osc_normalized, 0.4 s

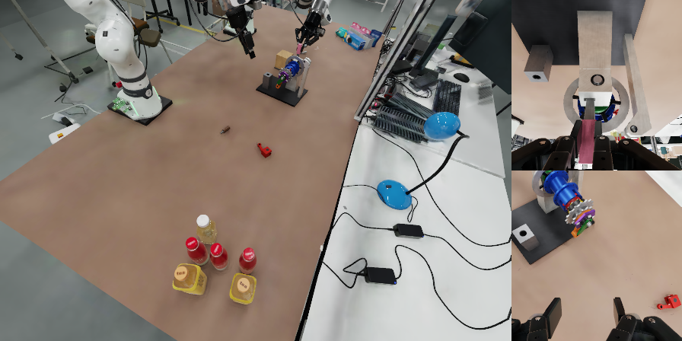R 423 -242 295, 38 11 -92, 70 -68 21, 63. L 565 60 231, -4 -76 -64, 100 -7 1, 18. Camera 834 -1081 767, -20 53 -83, 89 44 6

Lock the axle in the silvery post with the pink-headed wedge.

[0.000, 0.000, 0.000, 0.000, 0.000, 0.000, -0.39, -0.004, -0.010, -0.061, 0.000, 0.000, 0.000, 0.99]
